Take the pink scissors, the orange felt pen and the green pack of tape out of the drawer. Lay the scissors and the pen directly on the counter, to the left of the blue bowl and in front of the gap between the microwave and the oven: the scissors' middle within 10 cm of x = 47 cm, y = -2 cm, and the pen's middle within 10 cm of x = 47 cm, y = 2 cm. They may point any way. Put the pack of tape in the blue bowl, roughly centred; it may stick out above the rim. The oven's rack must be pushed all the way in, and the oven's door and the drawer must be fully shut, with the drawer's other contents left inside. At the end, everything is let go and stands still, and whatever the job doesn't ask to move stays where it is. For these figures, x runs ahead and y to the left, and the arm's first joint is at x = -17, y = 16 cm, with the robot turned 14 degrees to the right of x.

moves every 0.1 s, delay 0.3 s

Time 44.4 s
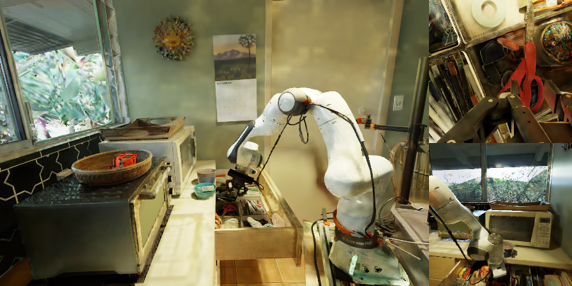C513 R520652524466594493411470534035e587513455

R486512505499502503500
R487509505499502503500
R488507505498503503500
R489505505498503503500
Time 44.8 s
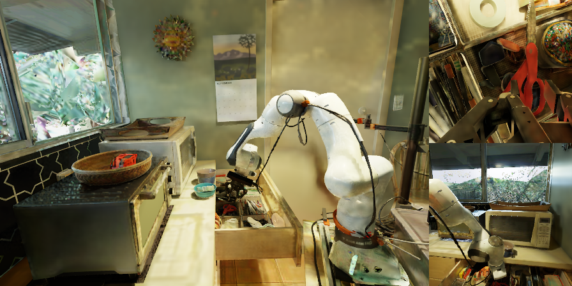C513 R519655524466594493411470534035e586514457

R489504505498503503500
R490504504498503503500
R490504504498503503500
R491504503499502503500
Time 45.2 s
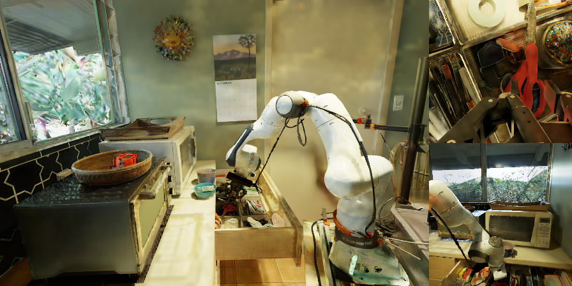C513 R519656524466594493411470534035e586515457

R494503502
R497502501
hold
hold
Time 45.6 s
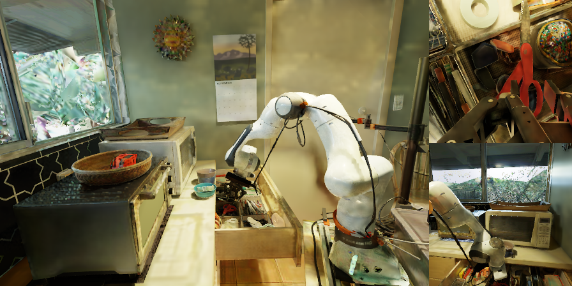C513 R517657524463593493413468537035e585517458

R501498501
R502498500
R502499500
R502499499
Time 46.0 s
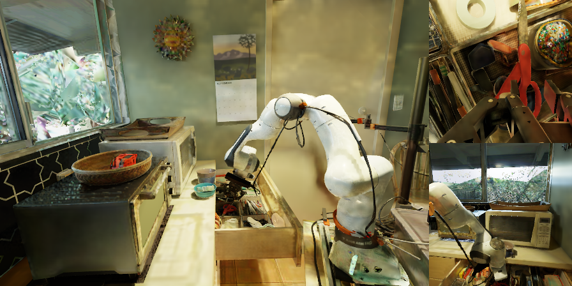C513 R516658525463593493413468537035e585517459

R502499499
R501499498
R501499498
R501499498
R501500498
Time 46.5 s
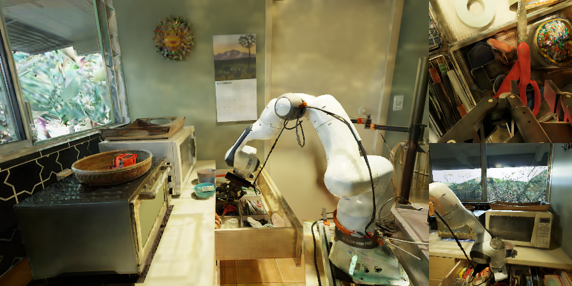C513 R516657525462592493413467537035e585517459

R502500499
R497506492
R492513486
R488519482
R486522483500499499500
R488520488
R490518493
R491517497
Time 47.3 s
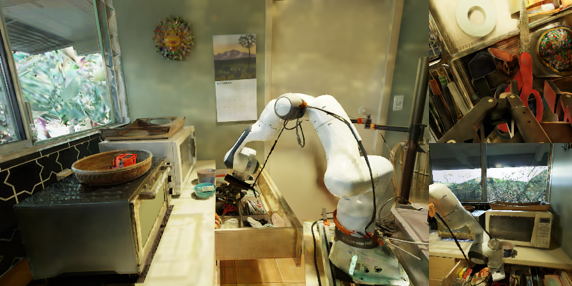C513 R514661520463592493413468537035e584518459

R492516500
R491515502
R490514503
R489514504
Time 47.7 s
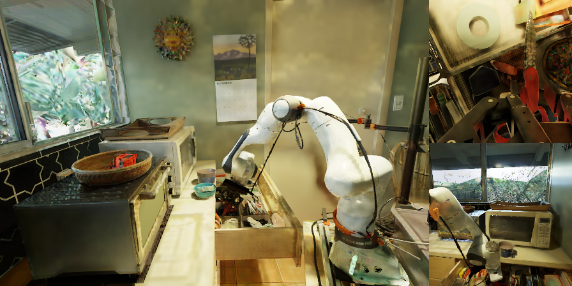C513 R512665518464593492412468536035e583520460

R489514504
R489514504
R490512505
R491509505
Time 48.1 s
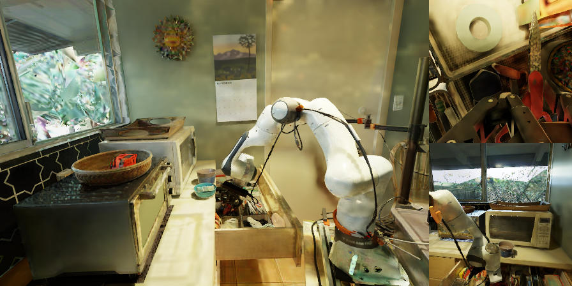C513 R512667517464593492412469536035e582522461

R492507505
R493507504
R494506504
R495506503
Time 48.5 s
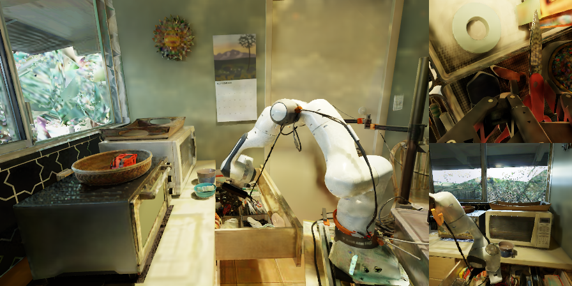C513 R511669517464593492412468536035e581524462

R497504503
R499502503
R501500502
R502499501
